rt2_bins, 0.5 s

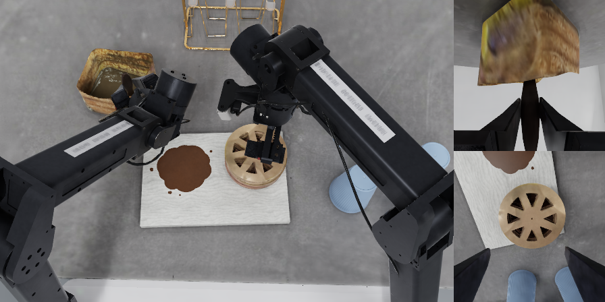R 318 -58 171, -1 6 -100, 98 -19 -2, 81. L 440 212 128, 71 50 -49, -57 82 2, 20. Camera 3 2 856, 38 2 -93, 2 -100 -1

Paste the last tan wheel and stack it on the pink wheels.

0 128 128 128 128 128 128 18 129 129 132 128 124 130 125
